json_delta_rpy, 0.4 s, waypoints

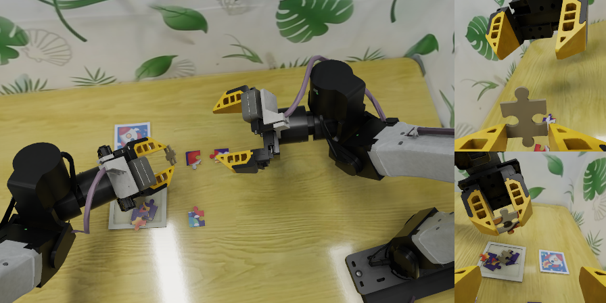R 255 -46 187, 22 96 -16, 97 -19 17, 72. L 246 54 169, 25 -95 -21, -91 -15 -38, 29. Camera -14 23 753, 38 -11 -92, -28 -96 0

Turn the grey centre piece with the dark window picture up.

{"right": {"position": {"x": -19.9, "y": 23.8, "z": -17.7}, "rotation": {"roll": 4.8, "pitch": -25.3, "yaw": 15.4}, "grip": 0.77}, "left": {"position": {"x": -10.3, "y": -14.4, "z": -7.8}, "rotation": {"roll": -7.0, "pitch": -16.3, "yaw": -14.6}, "grip": 0.27}}
